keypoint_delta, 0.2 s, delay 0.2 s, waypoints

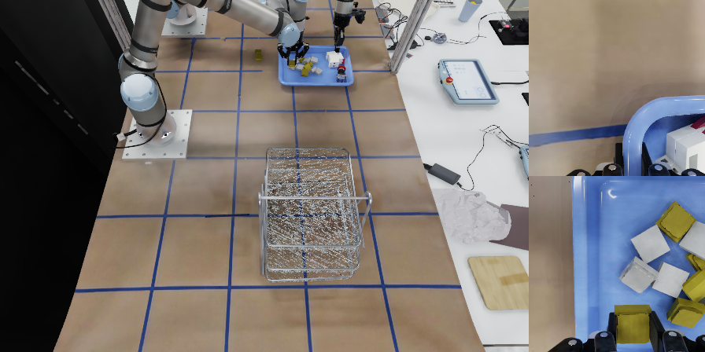R 116 920 1105, 0 100 0, 100 0 1, 30. L 343 967 1249, -1 96 -26, -2 -26 -96, 16. Camera 988, -1 87 49, 100 1 0

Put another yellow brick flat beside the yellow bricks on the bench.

R351515570515501500488500500 L500500499501505518500496488
